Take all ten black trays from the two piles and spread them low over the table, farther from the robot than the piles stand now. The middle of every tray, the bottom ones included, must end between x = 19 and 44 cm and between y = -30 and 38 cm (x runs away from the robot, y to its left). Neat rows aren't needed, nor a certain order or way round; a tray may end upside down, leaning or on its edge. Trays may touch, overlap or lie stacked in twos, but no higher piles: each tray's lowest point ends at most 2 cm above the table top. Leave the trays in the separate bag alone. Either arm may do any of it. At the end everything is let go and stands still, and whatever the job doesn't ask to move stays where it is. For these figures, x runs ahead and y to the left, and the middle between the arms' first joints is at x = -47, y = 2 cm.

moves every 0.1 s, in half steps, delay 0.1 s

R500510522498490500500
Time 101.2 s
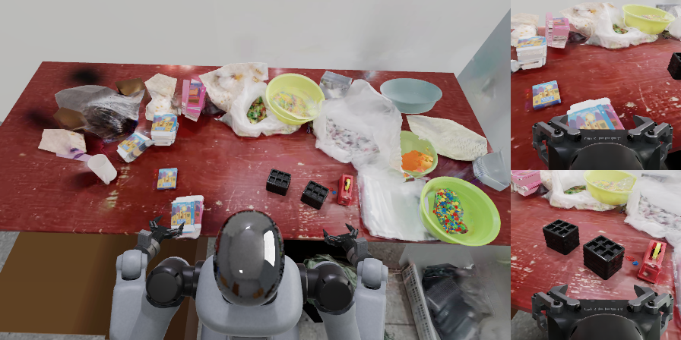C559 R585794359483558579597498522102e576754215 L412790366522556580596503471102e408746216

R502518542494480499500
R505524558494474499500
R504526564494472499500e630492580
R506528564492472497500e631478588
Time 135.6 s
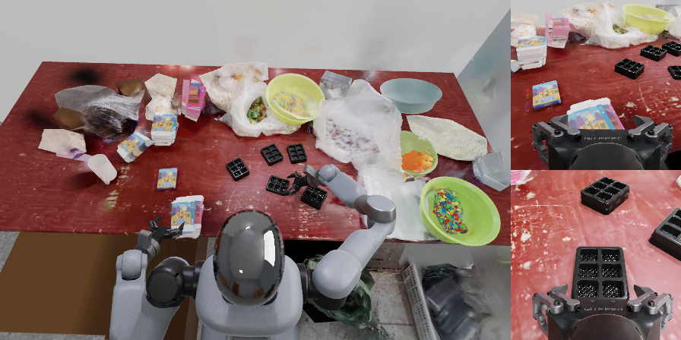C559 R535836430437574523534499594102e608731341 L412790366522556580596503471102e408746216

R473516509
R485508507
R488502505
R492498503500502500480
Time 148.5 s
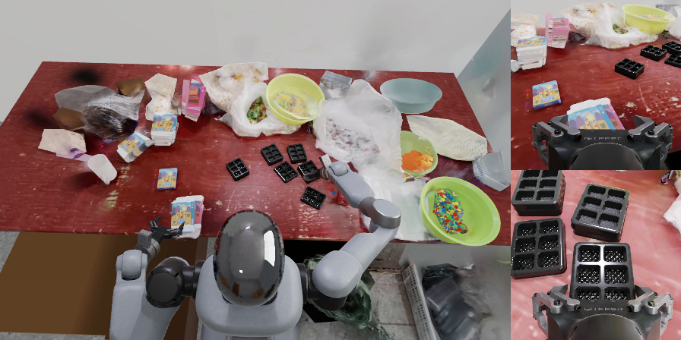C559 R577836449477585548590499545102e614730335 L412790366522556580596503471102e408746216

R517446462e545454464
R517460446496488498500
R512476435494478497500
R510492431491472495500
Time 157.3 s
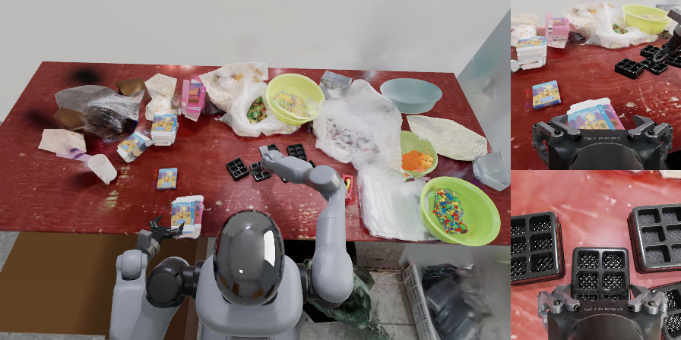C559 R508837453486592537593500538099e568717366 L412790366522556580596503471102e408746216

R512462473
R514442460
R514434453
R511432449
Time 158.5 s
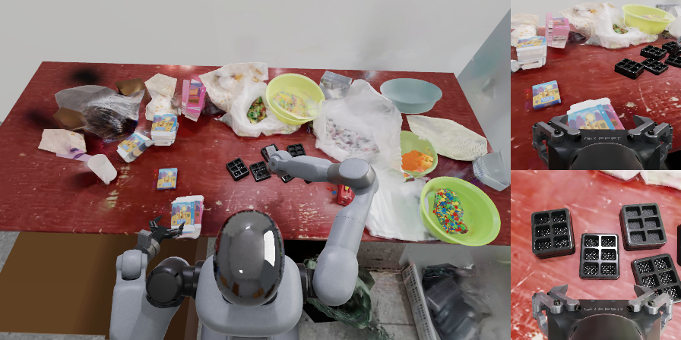C559 R514815437486592537593499538102e586698361 L412790366522556580596503471102e408746216

hold
hold
hold
hold
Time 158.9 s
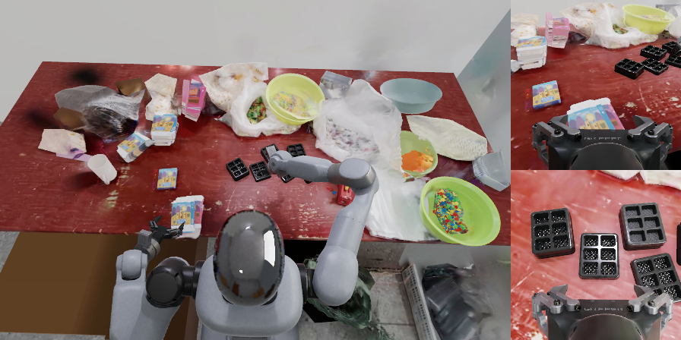C559 R514815436486592537593500538102e586698361 L412790366522556580596503471102e408746216

hold
hold
hold
hold
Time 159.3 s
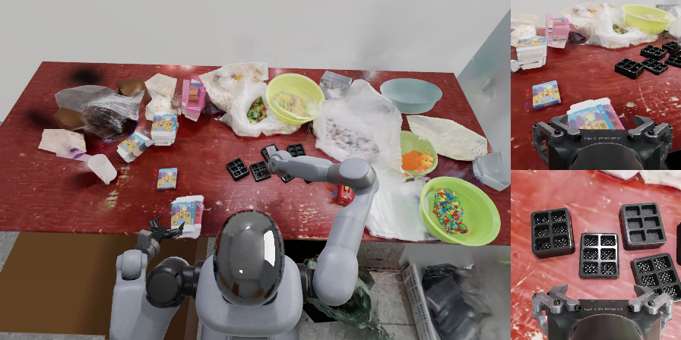C559 R514815436486592537593500538102e586698361 L412790366522556580596503471102e408746216

hold
hold
hold
hold
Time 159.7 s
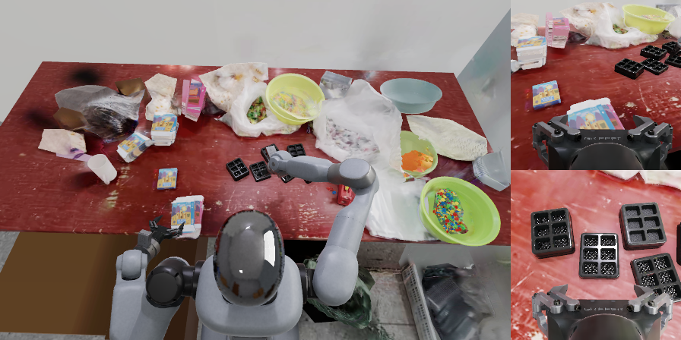C559 R514815436486592537593500538102e586698361 L412790366522556580596503471102e408746216

done
